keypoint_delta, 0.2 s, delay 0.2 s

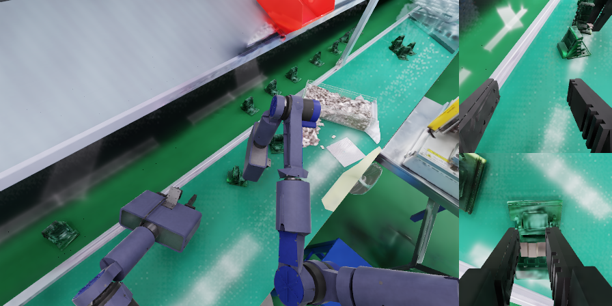R 96 609 366, -10 99 3, -17 1 -99, 15. L -86 539 238, 31 56 77, 93 0 -37, 44. Base. Head -8 55. Camera 678, 5 82 58, 100 -6 0

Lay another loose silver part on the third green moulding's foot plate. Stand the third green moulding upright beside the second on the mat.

R499538499497500484502500515 L500500500504500499496500502 B500500500 E500499
